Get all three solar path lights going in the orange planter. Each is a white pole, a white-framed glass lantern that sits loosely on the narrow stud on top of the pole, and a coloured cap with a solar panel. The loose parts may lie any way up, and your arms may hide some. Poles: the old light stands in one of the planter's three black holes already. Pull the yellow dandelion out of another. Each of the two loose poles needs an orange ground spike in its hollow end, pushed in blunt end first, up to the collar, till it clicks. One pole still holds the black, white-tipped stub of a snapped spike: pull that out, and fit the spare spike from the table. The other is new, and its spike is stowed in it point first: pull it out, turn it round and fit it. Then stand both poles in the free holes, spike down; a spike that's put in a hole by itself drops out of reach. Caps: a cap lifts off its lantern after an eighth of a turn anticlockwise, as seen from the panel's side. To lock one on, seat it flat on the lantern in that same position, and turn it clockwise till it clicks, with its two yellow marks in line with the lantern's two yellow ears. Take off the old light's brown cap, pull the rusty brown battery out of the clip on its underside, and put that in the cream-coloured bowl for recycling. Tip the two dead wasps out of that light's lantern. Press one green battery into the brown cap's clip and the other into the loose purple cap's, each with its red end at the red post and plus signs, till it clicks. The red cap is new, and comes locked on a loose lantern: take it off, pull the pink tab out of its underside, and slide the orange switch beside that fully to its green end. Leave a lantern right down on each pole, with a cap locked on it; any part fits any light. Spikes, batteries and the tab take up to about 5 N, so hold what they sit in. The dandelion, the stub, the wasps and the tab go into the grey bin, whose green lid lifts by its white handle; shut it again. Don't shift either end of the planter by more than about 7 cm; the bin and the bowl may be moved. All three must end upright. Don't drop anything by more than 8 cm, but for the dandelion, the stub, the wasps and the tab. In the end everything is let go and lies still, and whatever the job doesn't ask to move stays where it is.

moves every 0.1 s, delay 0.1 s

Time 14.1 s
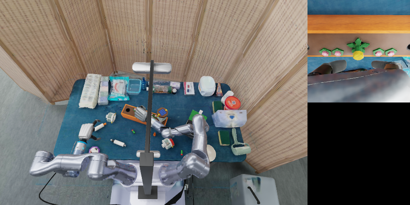C559 R486801407516586548405500531047e569733353 L414790367560572535489464593103e378716299

R500506501
R501511502
R502511502
R501510502
R501508502
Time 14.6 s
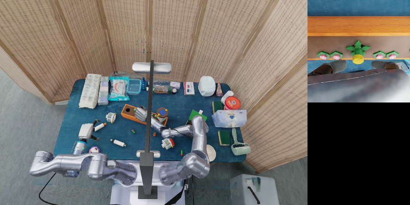C559 R486805408515587547405500531047e569736352 L414790367560572535489464593103e378716299

R501507501
R501507501
R501507502
R502507502
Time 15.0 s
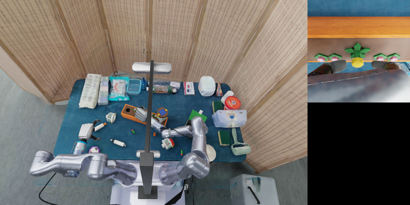C559 R487807409515587548405499531047e569738352 L414790367560572535489464593103e378716299

R502507501
R501505500
R500502499
hold
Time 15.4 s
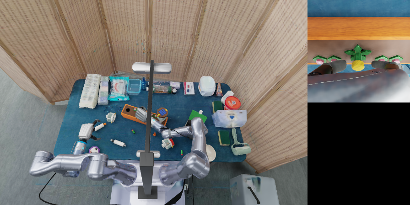C559 R487809409515587548405500531047e568739351 L414790367560572535489464593103e378716299

hold
R500501499500500499460
R500501499500500499460
R499500499500500500483
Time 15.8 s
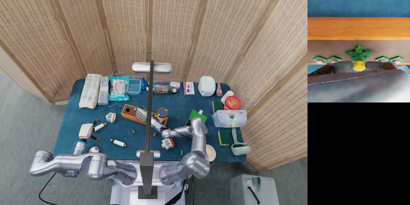C559 R487809409516586548405500531021e568739351 L414790367560572535489464593103e378716299

R500500499500500500483
R500500499500500500483
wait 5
R499492500
R499484500
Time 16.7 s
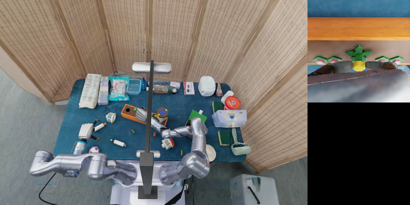C559 R487809409516586548405501531021e568738352 L414790367560572535489464593103e378716299

R499469500
R500458501
R510451506505500499490
R520451508509500496490
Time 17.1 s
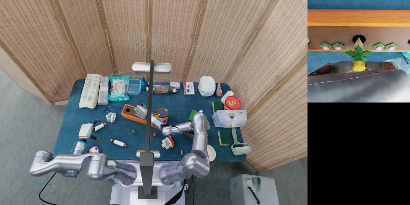C559 R488796409517586549405501531021e570727354 L414790367560572535489464593103e378716299

R532454511513501493490
R538458512515500491490
R542460513516500491490
R543460513517500491490
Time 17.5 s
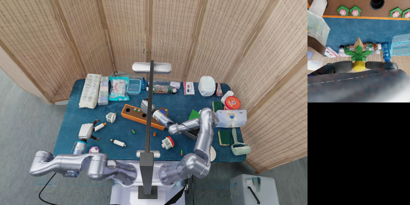C559 R500778413525573564405505531021e577713353 L414790367560572535489464593103e378716299

R543463510517500490490
R543465508517501489490
R542470504516501488490
R542473502515501488490
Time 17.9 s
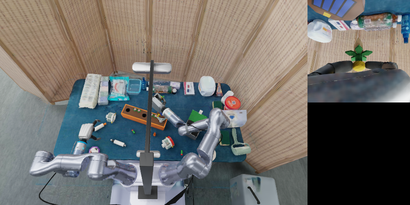C559 R518763417534551579406512533021e586705348 L414790367560572535489464593103e378716299

R539479499513502489490
R536482498513502489490
R527488498509501491490
R528489497509502491490
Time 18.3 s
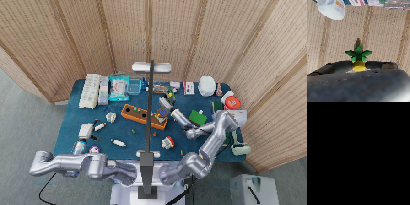C559 R533754416543529586410520538021e593700342 L414790367560572535489464593103e378716299

R530487496511502490490
R527490496508501492490
R527495492507501492490
R531498488509502490490
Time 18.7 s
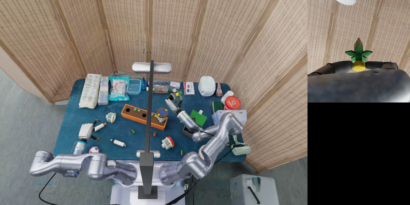C559 R543750415547512588413526542021e597699338 L414790367560572535489464593103e378716299

R533501486508503490490
R530505484506503491490
R529509481505503491490
R529512480504503491490
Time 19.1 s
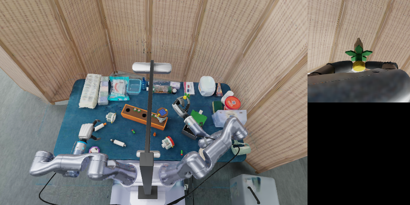C559 R556751408550496586419534549021e602701333 L414790367560572535489464593103e378716299

R519508487503502494490
R516513487501502497490
R516519482501502497490
R520525479500503496490
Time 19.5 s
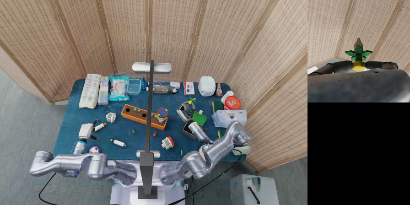C559 R564756402553489584424538552021e606706329 L414790367560572535489464593103e378716299

R516526480499503499490
R513528482497503501490
R510526484497503501490
R508527486498503501490
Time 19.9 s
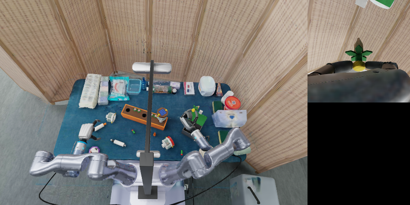C559 R569765395556490583426540554021e609714325 L414790367560572535489464593103e378716299

R507530486497502502490
R505524489497502501490
R503524491498502501490
R502530491497502503490
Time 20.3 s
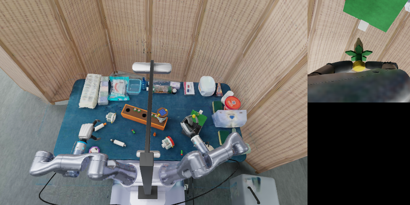C559 R572777389559495581428541556021e609724322 L414790367560572535489464593103e378716299

R501533490496502504490
R499530492497502503490
R499526494497502503490
R500525494497502503490
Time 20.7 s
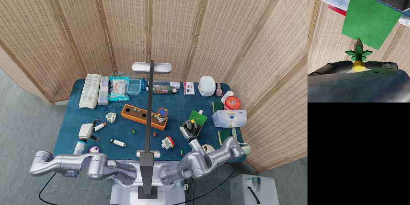C559 R572789385561502579427540556021e608734320 L414790367560572535489464593103e378716299

R500522495498501502490
R500519495498501502490
R500510497
R500509498
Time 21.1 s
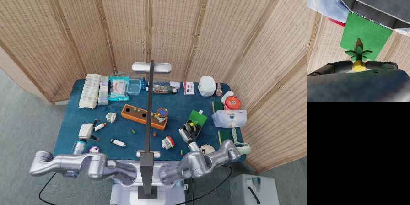C559 R572797384563506577427540556021e606739318 L414790367560572535489464593103e378716299

R500510498499501501490
R500507498
R500506499
R501507499
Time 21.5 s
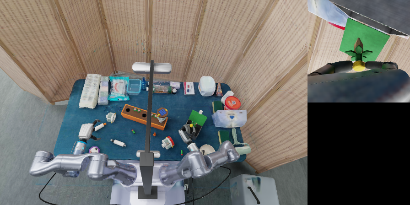C559 R572800383563508577427539556021e606741317 L414790367560572535489464593103e378716299

R500508498499500500490
R500508498499500501490
R500508498
R500507498499501500490
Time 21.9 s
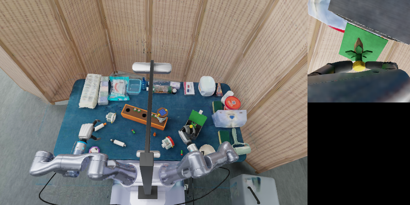C559 R572803382564509577427539556021e605743317 L414790367560572535489464593103e378716299

R500504499
R500502500
hold
hold
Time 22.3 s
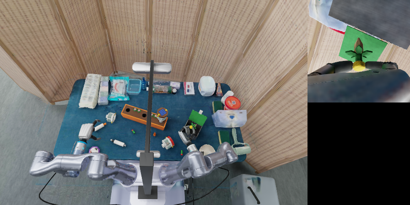C559 R572804382564509576427540556021e604744316 L414790367560572535489464593103e378716299

R500501500500500500529 L500500500500500500460
R500501500500500500529 L500500500500500500460
R500501500500500500519 L500500500500500500470
R500500500500500500506 L500500500500500500487
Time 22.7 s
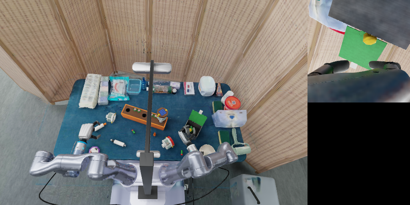C559 R572805382564510576427539556037e604744316 L414790367560572535489464593058e378716299

L500500500500500500495
hold
hold
hold
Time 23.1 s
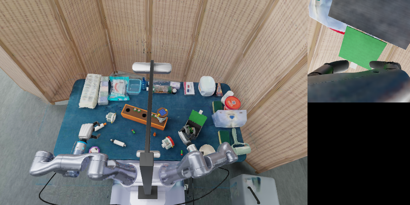C559 R572805382564510576427539556038e604744316 L414790367560572535489464593047e378717299

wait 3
R489495499499497500500 L508508497499501503500
R477490498499494500500 L516515495498503506500
R469487498499492500500 L522519493496504506500
R467487497499492500500 L522519494496504506500
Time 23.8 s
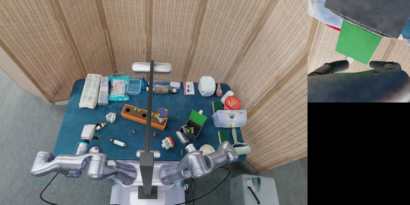C559 R566802381560510579425540552038e605743318 L417794366555577532494465594047e379719299

R466486497499492500500 L522519494497503506500
R478491497499495500500 L515512496498502503500
R479492498499495500500 L514510496498502502500
R473489497499493500500 L515513495497502505500
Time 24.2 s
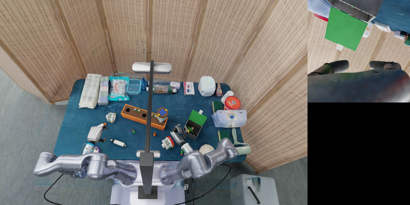C559 R555797380553510584420541545038e604740321 L424801364550582527500468595047e379724300

R466486497499492500500 L520516494497503505500
R477490498499495500500 L514511496498502503500
R477491498499495500500 L513511496498502503500
R472488498499493499500 L515513495497503506500
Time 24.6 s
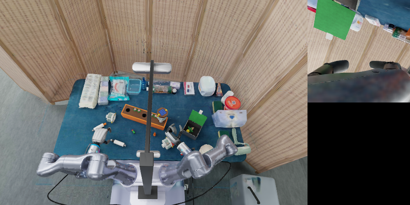C559 R545792379546511588417541538038e603738325 L429805362545586524505471596047e380728300

R466486497499492500500 L518515494496504506500
R481492499499495500500 L512508497498502502500
R479495498499494500500 L511508497498502503500
R471494498499492499500 L513511496497503507500
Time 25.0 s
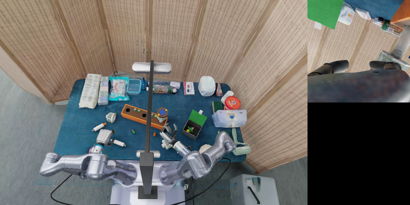C559 R534788378537512592414543529038e601736329 L434810361538591519512475596047e381733302

R468493497499491500500 L516511496497503505500
R469497497498490500500 L515510496497503505500
R466500497498488500500 L514511496497504507500
R473500498499491500500 L513508497497503504500
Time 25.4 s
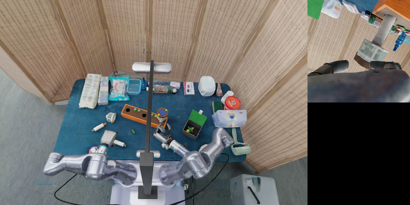C559 R521786377524513596411543516038e598734335 L439815359528595513519481596047e383738303

R474504498500490499500 L512507498497502504500
R469509497499488499500 L512509498497503507500
R479505498500491499500 L510505499499502503500
R481505499500492499500 L508503500499502503500
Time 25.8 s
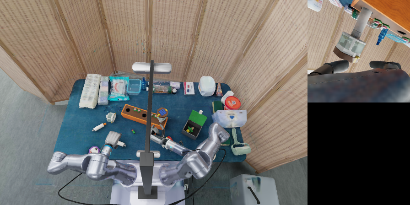C559 R510787376510515598410544502038e592732341 L443819358520598508524487596047e385742306

R476508499499490499500 L506505499498503506500
R473509498499487499500 L509504499497503505500
R476509498500487499500 L508504499497502505500
R481510499501488498500 L507503500498502505500
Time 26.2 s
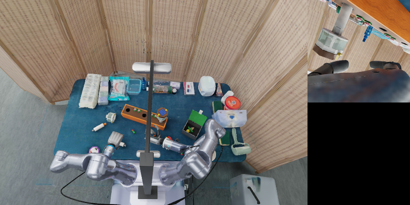C559 R501791375495517598411544488038e588730345 L445821357512599504529493596047e387744308

R484510499500489498500 L507503500498503505500
R491507499500493499500 L505501500499502503500
R494506499501494499500 L505501500499502503500
R493508499500493499500 L505503500498502505500
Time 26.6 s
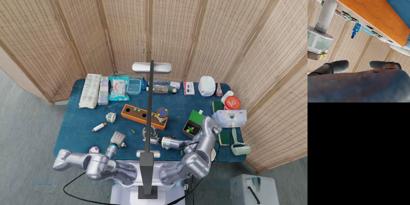C559 R495794375483518597414545477038e583728349 L447822356505600501532497595047e388747310

R495505500500495499500 L505501500498501503500
R496504499501496499500 L504499501
R496505499500496500500
R497504500
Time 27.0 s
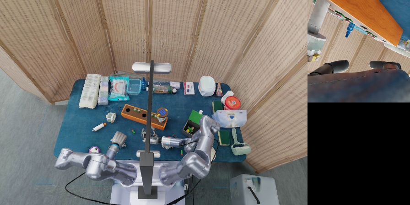C559 R493796375477519595416545471038e581727350 L448823356501600499534500594047e390748312

R497503500501497500500
R495504500500496499500
R495505500500495499500
R495505500500495500500
